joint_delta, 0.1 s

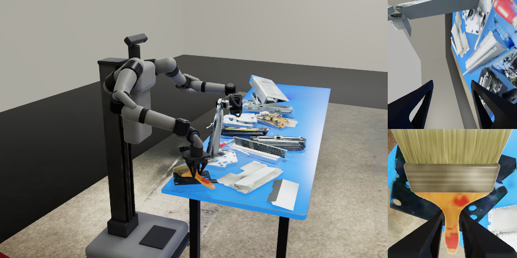R joints -35 62 -35 -90 -35 -43 -71, 487 -330 53, 0 -1 -100, 59 81 -1, 28. L joints -8 55 2 -95 -49 -67 -1, 522 226 180, 44 -86 -25, -4 26 -96, 63. Torso joints 589. Base. Camera 1028 -1792 830, -33 88 -34, 94 35 0

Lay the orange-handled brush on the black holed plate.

R500500500500499500501516 L500500500500500500500499 B500500500
